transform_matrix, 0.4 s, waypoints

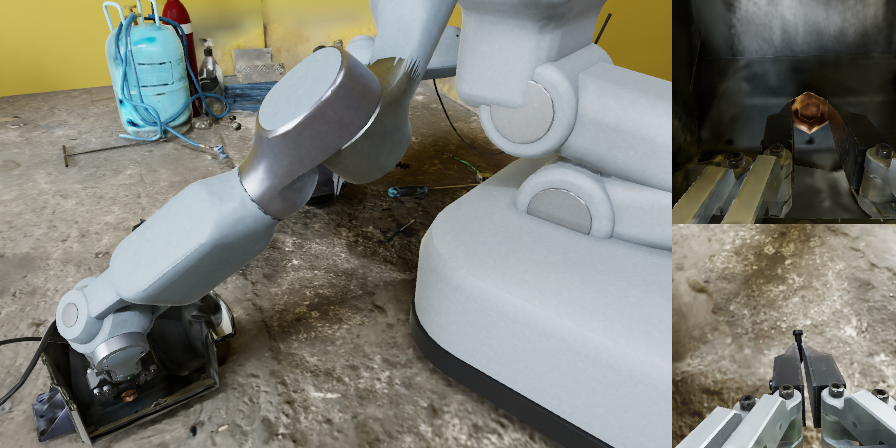R 311 96 172, -20 53 -82, 94 34 -1, 4. L 283 639 32, 43 -12 -89, -26 -96 0, 23. Camera -345 839 690, 57 -64 -52, -75 -66 0
right matrix: -0.279 0.939 -0.200 0.311 0.773 0.344 0.533 0.096 0.569 -0.006 -0.822 0.172; gripper: 0.004
left matrix: 0.861 -0.264 0.434 0.283 -0.235 -0.965 -0.119 0.639 0.450 0.000 -0.893 0.032; gripper: 0.023

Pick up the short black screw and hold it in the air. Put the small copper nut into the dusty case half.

right matrix: -0.282 0.938 -0.201 0.311 0.770 0.347 0.535 0.097 0.572 -0.004 -0.820 0.174; gripper: 0.000
left matrix: 0.866 -0.262 0.427 0.283 -0.232 -0.965 -0.122 0.639 0.444 0.006 -0.896 0.023; gripper: 0.036
